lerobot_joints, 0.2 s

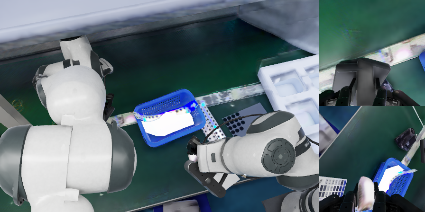R joints -83 41 131 -165 -73 141 -20, 253 -37 225, 38 25 -89, 71 54 45, 28. L joints -39 33 29 -107 -22 122 23, 554 221 96, -23 -2 -97, -37 -92 10, 37. Camera 37 141 1045, 44 -13 -89, -29 -96 0
{"right_j1.pos": -83.2, "right_j2.pos": 41.2, "right_j3.pos": 130.8, "right_j4.pos": -165.4, "right_j5.pos": -73.2, "right_j6.pos": 141.3, "right_j7.pos": -20.0, "right_grip.pos": 31, "left_j1.pos": -39.5, "left_j2.pos": 33.0, "left_j3.pos": 29.1, "left_j4.pos": -107.5, "left_j5.pos": -22.3, "left_j6.pos": 121.6, "left_j7.pos": 23.4, "left_grip.pos": 41}

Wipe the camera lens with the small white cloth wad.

{"right_j1.pos": -83.0, "right_j2.pos": 41.4, "right_j3.pos": 130.6, "right_j4.pos": -165.4, "right_j5.pos": -73.1, "right_j6.pos": 141.4, "right_j7.pos": -20.2, "right_grip.pos": 0, "left_j1.pos": -38.4, "left_j2.pos": 38.1, "left_j3.pos": 27.3, "left_j4.pos": -99.8, "left_j5.pos": -20.8, "left_j6.pos": 120.0, "left_j7.pos": 27.5, "left_grip.pos": 0}
